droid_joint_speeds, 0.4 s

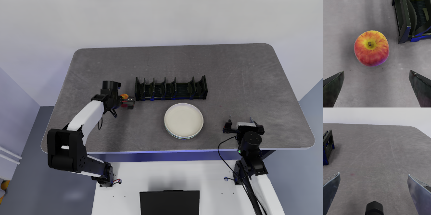R joints 8 1 1 -10 16 1, 238 -316 119, 97 -15 -21, -14 -99 2, 85. L joints -9 79 52 -27 -3 -2, 354 252 106, 56 -5 -83, -10 -99 -1, 84. Camera -193 31 904, 54 2 -84, -1 -100 -3

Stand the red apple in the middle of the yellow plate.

[0.00, 0.00, 0.00, 0.00, 0.00, 0.00, 0.00, 0.06, 0.09, 0.00, 0.10, 0.04, 0.05, 0.00]
